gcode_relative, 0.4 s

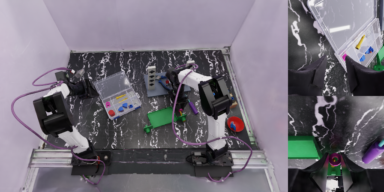R 273 -167 24, -15 -5 -99, 33 -94 0, 25. L 343 324 72, 52 -52 -67, -7 -81 58, 38. Camera -186 13 939, 51 2 -86, 1 -100 -2

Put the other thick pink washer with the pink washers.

T1 G91 G1 X0.6 Y-0.6 Z-0.7 A0.0 B0.0 C-0.2 S14.1
T2 G91 G1 X15.8 Y17.9 Z-15.2 A-10.4 B0.6 C12.1 S46.2
